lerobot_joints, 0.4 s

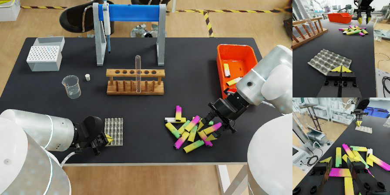R joints -109 63 -52 110 -18 43 -50, 552 -203 53, -35 64 -68, 88 47 -1, 42. L joints 80 76 68 117 61 96 -11, 550 138 20, 31 -64 -71, -90 -43 -1, 0. Camera 66 24 859, 63 -2 -78, -2 -100 1
{"right_j1.pos": -108.8, "right_j2.pos": 63.4, "right_j3.pos": -51.7, "right_j4.pos": 110.3, "right_j5.pos": -17.7, "right_j6.pos": 42.7, "right_j7.pos": -50.4, "right_grip.pos": 49, "left_j1.pos": 79.9, "left_j2.pos": 76.0, "left_j3.pos": 68.1, "left_j4.pos": 116.8, "left_j5.pos": 60.7, "left_j6.pos": 95.9, "left_j7.pos": -11.2, "left_grip.pos": 0}

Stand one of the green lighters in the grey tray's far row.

{"right_j1.pos": -108.6, "right_j2.pos": 63.3, "right_j3.pos": -52.1, "right_j4.pos": 110.3, "right_j5.pos": -17.5, "right_j6.pos": 42.6, "right_j7.pos": -50.8, "right_grip.pos": 49, "left_j1.pos": 79.9, "left_j2.pos": 76.0, "left_j3.pos": 68.1, "left_j4.pos": 116.8, "left_j5.pos": 60.7, "left_j6.pos": 95.9, "left_j7.pos": -11.2, "left_grip.pos": 0}
